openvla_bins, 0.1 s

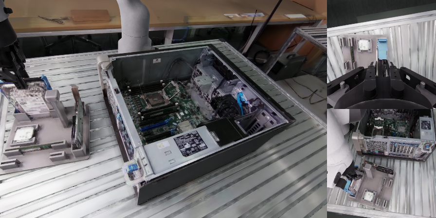R -371 -77 436, -14 64 75, -26 -76 60, 23. Camera 492, 15 -64 -75

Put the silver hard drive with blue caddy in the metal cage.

129 123 122 128 128 128 25
